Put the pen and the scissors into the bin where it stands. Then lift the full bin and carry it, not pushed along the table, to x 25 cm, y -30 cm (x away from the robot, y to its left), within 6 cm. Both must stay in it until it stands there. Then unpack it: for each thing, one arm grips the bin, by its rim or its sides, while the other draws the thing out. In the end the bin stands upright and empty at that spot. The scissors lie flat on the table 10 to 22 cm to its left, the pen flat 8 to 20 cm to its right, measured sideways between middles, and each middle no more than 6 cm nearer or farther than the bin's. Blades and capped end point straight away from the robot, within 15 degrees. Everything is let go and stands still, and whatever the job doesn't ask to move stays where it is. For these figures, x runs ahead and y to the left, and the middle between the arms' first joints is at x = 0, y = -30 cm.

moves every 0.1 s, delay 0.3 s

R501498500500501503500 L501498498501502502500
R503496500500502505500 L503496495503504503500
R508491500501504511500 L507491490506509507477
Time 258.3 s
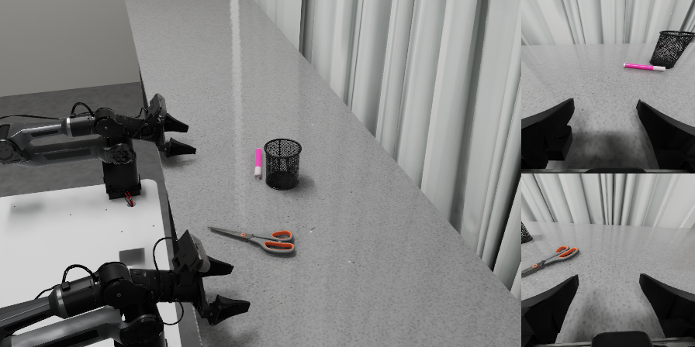C534 R490692441589534532535496406100 L452697585590536523522507403100

R514482501501505515500 L512484485509514509477
R520472505501506517500 L516478481510517510470
R525469508502508518500 L519477480511519510481
R528473514502509519500 L521478481511519510477
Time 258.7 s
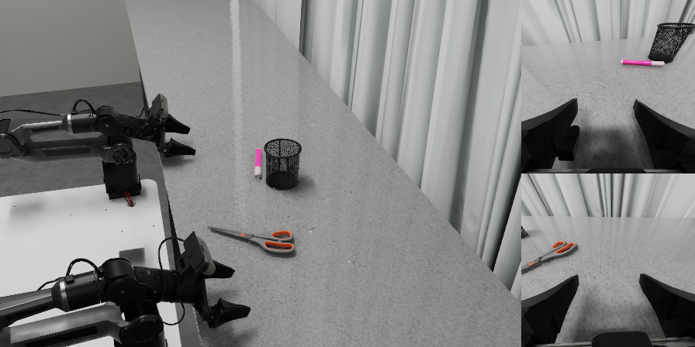C534 R492693441583548528532501405100 L453696583589543517511516402073

R529476518501510519500 L522480481512519511486
R530479523499512518500 L524483483512519511493
R531480526498513518500 L524485484512520512500
R527484531498513517500 L525486485511520511500
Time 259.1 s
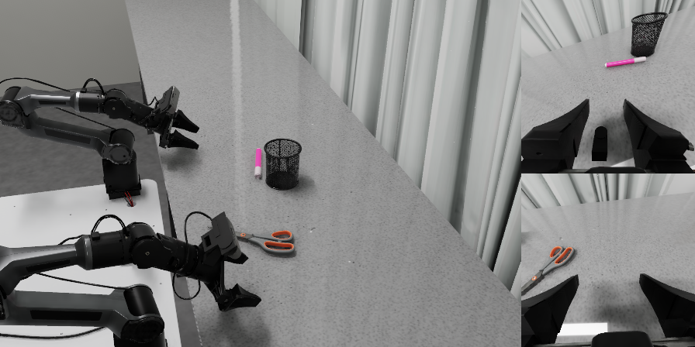C534 R499688447571566523523510403100 L459690577585553505487529405046

R523487534497513516500 L524487485509520511500
R516489525497510511500 L518490488505515507500
R513490525496510509500 L516492490505514507500
R511490528496511509500 L517493490504514507500
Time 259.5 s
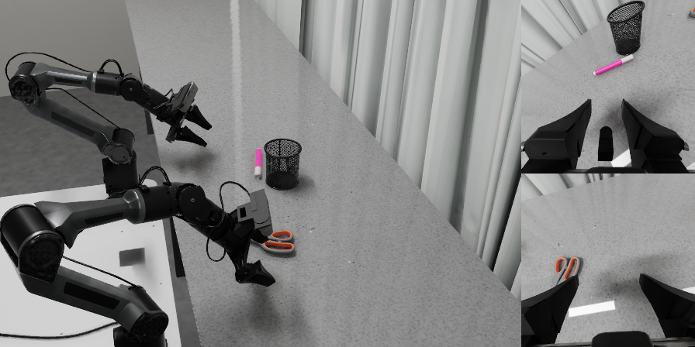C534 R506686457558580516509513401100 L466687573578563497466538414046

R510490529496511509500 L516492490504513507500
R508491530496512509500 L516492491503513507500
R505493531495512509500 L516493492503514507500
R504493531495512508500 L516494492503515507500
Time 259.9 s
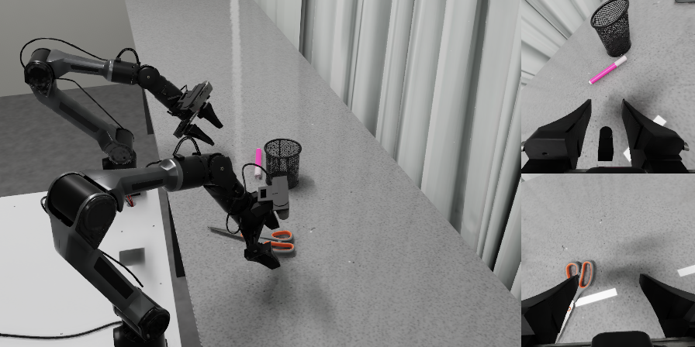C534 R509687469548587509498511401100 L472686572571569491450542424046

R502497528494512508500 L518495493504517508500
R501502525494513508500 L520494495504520509500
R501502512494510506500 L521495498504522510500
R501500500494507503500 L520496499504523510500
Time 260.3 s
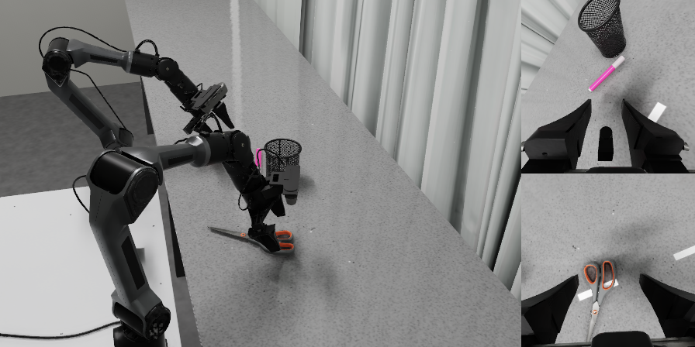C534 R511690482538593501486507401100 L479687572563577486435542437046

R501492492495505500500 L519497500503524510500
R501485490496503498500 L518496501503525510500
R501481490497502497500 L515497502503525510500
R501480489497502497500 L511496502502523509500
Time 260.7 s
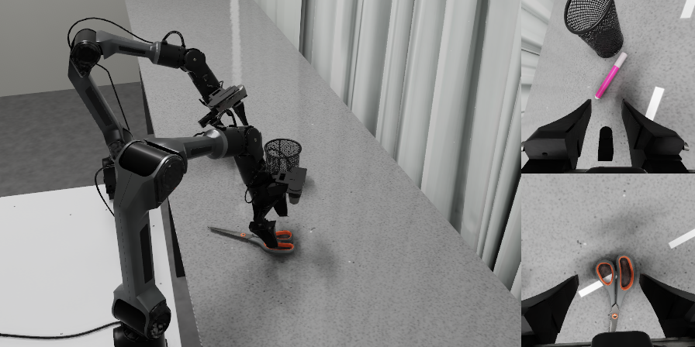C534 R511697489531595495479502402100 L489688576548585480416538461046

R502480489497502497500 L504494499500518507500
R502480488497502497500 L499495496499514506500
R501482489497501498500 L497495493498512506500
R501486491498501498500 L495495492497510506500
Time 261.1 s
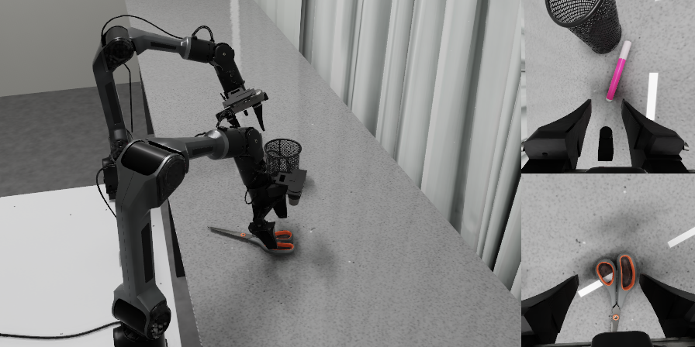C534 R511697489531595495479502402100 L496691581537590477407533481046

R500492494 L494494491496509505500
R500497496 L492491490496507504500
L490490489495506504500
L489490488495505504500
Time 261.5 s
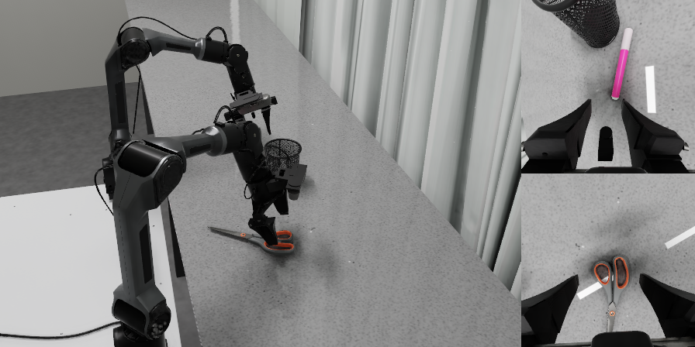C534 R511692486533594493478500403100 L500695583530592476405529492046

L489491487495505504500
L489490487495504504500
L488487487495503503500
L487485486495503502500
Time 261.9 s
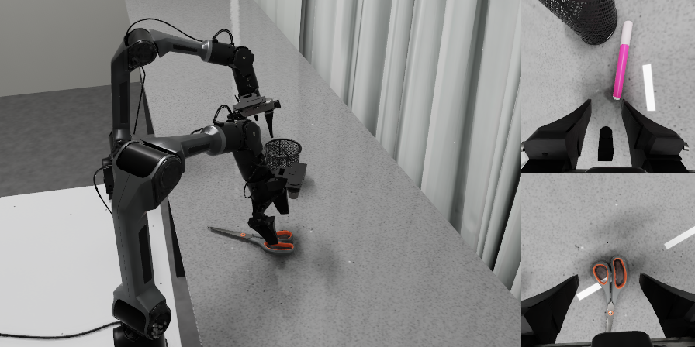C534 R511692486533594493478500403100 L501697583527593475404527495046

L487483486495503502500
L487483486495503502500
L487483486495502502500
L486483486495502502500
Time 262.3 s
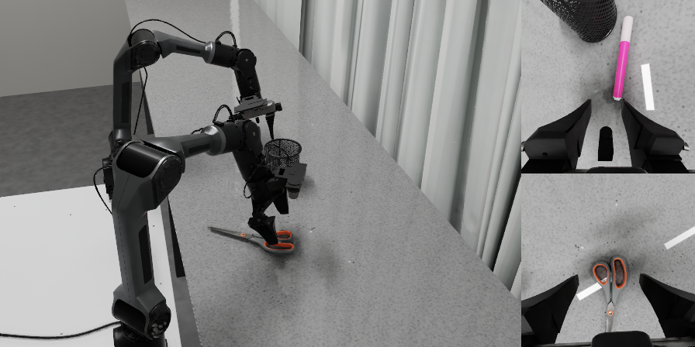C534 R511692486533594493478500403100 L501698583526593475404526496046

L488483487495502502500
L491487489496501501500
L494493492497501501500
L496497495
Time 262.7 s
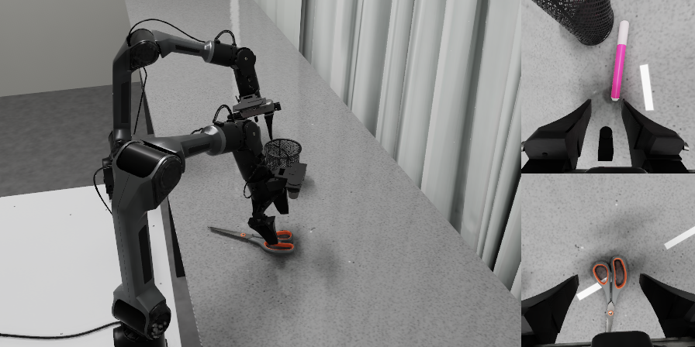C534 R511692486533594493478500403100 L499695582525593473403525496046

L498500497
L499501499
hold
hold
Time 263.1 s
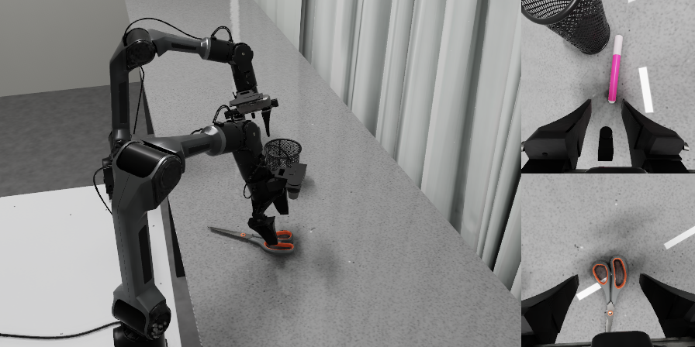C534 R511692486533594493478500403100 L498693580524592470403525497046

hold
R501503500 L500505500
R502506500 L500508499501500501500
R504513499 L500516498503500502500
R505520499 L501523498505501503500
R506525500 L502529499507501504500
R506527500 L502532500508501504500
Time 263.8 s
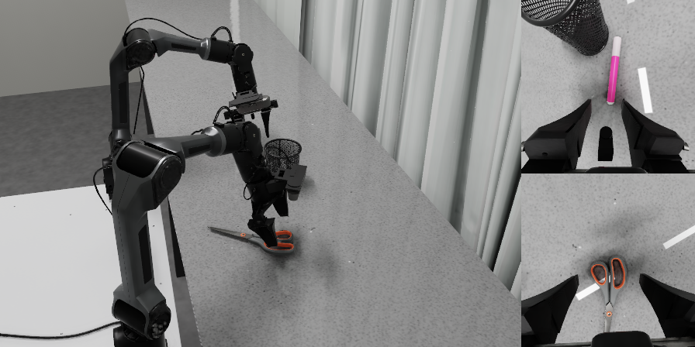C534 R511694485533594492477499403100 L497694579523592470403523497046

R505524500 L502527501507500503500
R504519501 L502522502506500502500
R503512502 L502514504504500501500
R502508502 L501510505503500501500
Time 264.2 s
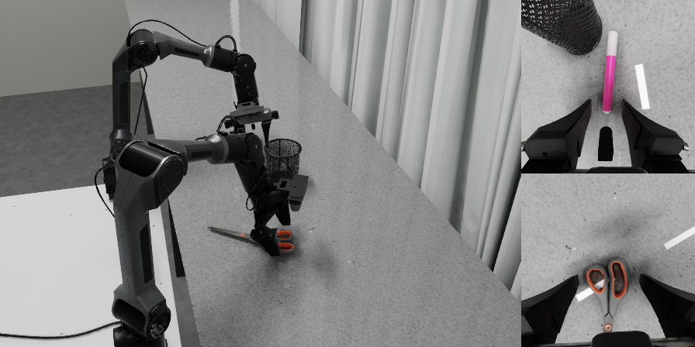C534 R512701484533594492477500403100 L497702577519595475402519500046

R501506501 L500507505
R500506501 L500506505
R500506501 L500506504
R500505501 L500506505
